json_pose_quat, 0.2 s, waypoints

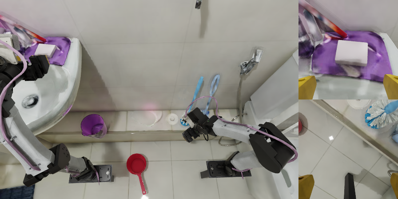R 207 -199 240, 21 12 -97, 59 -81 3, 90. L 310 429 759, 91 0 -42, 1 -100 1, 77. Camera -81 46 1185, 47 -1 -88, -3 -100 -1
{"right": {"position": [0.207, -0.199, 0.240], "rotation": [0.025, -0.943, -0.311, -0.118], "gripper": 0.090}, "left": {"position": [0.310, 0.429, 0.759], "rotation": [0.001, 0.841, 0.004, 0.540], "gripper": 0.077}}

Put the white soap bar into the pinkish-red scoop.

{"right": {"position": [0.217, -0.187, 0.253], "rotation": [0.046, -0.938, -0.315, -0.140], "gripper": 0.091}, "left": {"position": [0.310, 0.428, 0.759]}}
